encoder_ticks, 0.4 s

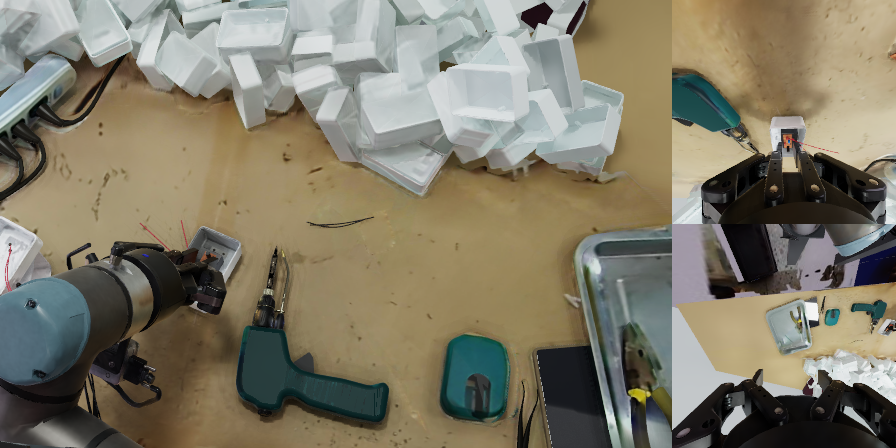R joints 46 -126 111 -95 -71 -42, 375 -312 403, 46 1 -89, -1 100 1, 88. L joints 72 -77 155 -206 -87 -4, 444 264 43, 60 -13 -79, 21 98 0, 21. Camera 106 26 897, 44 10 -89, 23 -97 0
2567,619,3314,963,1238,1575,88,2868,1176,3812,-298,1060,2000,21

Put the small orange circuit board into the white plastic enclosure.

2567,619,3314,963,1238,1575,88,2868,1106,3804,-220,1060,2000,60
